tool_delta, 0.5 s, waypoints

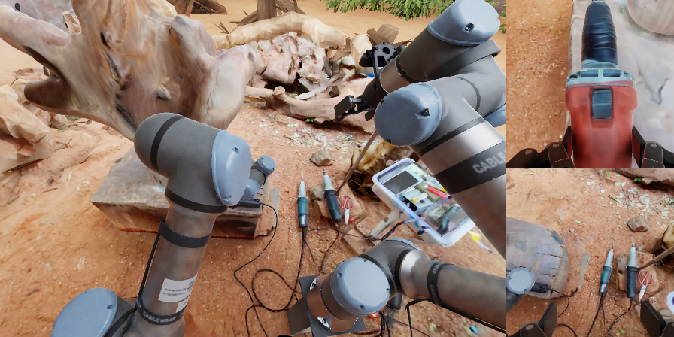R 303 346 515, -6 88 47, 99 -1 14, 88. L -62 860 562, -50 87 2, 4 0 100, 61. Camera 891, 5 74 67, 100 -6 0

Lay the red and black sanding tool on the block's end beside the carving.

L519472489500500500460
